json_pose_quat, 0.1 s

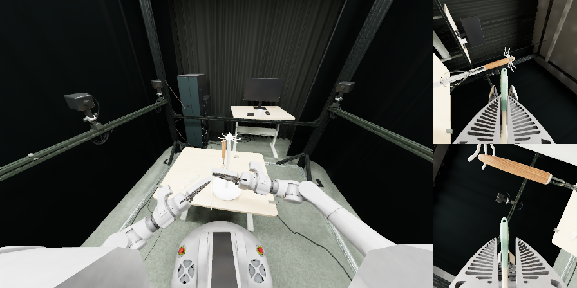R 281 29 314, 23 97 10, 41 -1 -91, 36. L 247 63 302, 56 -79 26, -42 0 91, 11. Base. Camera -120 24 732, 84 0 -54, 0 -100 -1
{"right": {"position": [0.281, 0.029, 0.314], "rotation": [0.702, -0.670, -0.059, -0.237], "gripper": 0.036}, "left": {"position": [0.247, 0.063, 0.302], "rotation": [0.703, 0.603, 0.083, 0.368], "gripper": 0.011}, "base": [0.000, 0.000, 0.000]}

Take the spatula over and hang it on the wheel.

{"right": {"position": [0.286, 0.048, 0.319], "rotation": [0.704, -0.668, -0.059, -0.236], "gripper": 0.000}, "left": {"position": [0.248, 0.063, 0.301], "gripper": 0.000}}
